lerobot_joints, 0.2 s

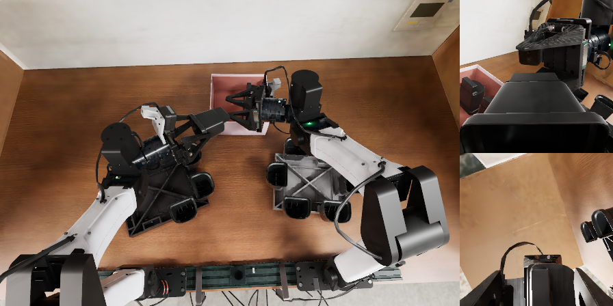R joints 15 104 65 21 -60 92, 411 9 243, 23 96 -17, -34 -9 -94, 49. L joints -2 83 36 36 58 -9, 355 89 246, 49 -87 -10, -81 -50 31, 75. Camera 66 22 794, 37 -1 -93, -4 -100 -1
{"right_j1.pos": 14.8, "right_j2.pos": 104.2, "right_j3.pos": 64.8, "right_j4.pos": 20.8, "right_j5.pos": -60.4, "right_j6.pos": 91.5, "right_grip.pos": 52, "left_j1.pos": -2.2, "left_j2.pos": 83.2, "left_j3.pos": 36.4, "left_j4.pos": 35.8, "left_j5.pos": 57.6, "left_j6.pos": -8.6, "left_grip.pos": 79}

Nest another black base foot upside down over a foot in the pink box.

{"right_j1.pos": 14.8, "right_j2.pos": 104.0, "right_j3.pos": 64.7, "right_j4.pos": 20.9, "right_j5.pos": -60.4, "right_j6.pos": 91.4, "right_grip.pos": 52, "left_j1.pos": -2.2, "left_j2.pos": 83.1, "left_j3.pos": 36.4, "left_j4.pos": 35.0, "left_j5.pos": 58.1, "left_j6.pos": -8.1, "left_grip.pos": 72}
